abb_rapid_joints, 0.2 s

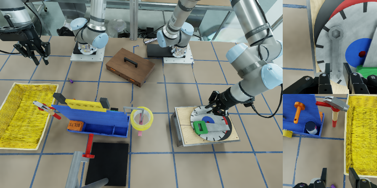R joints 55 -116 120 -111 -77 -38, 420 -427 314, 34 3 -94, 9 -100 0, 39. L joints -69 -107 -94 -73 78 -74, 599 402 188, 1 -21 -98, 100 8 0, 25. Camera 860 13 813, -48 5 -87, 1 100 5
T_ROB_R: MoveAbsJ [55.4,-115.7,119.6,-110.8,-77.0,-38.3], vmax, fine, tool0;
T_ROB_R: g_MoveTo 39.3;
T_ROB_L: MoveAbsJ [-69.1,-106.6,-94.0,-72.6,78.0,-73.6], vmax, fine, tool0;
T_ROB_L: g_MoveTo 24.5;

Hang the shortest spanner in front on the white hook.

T_ROB_R: g_MoveTo 38.8;
T_ROB_L: MoveAbsJ [-69.1,-107.0,-94.4,-72.1,77.8,-73.1], vmax, fine, tool0;
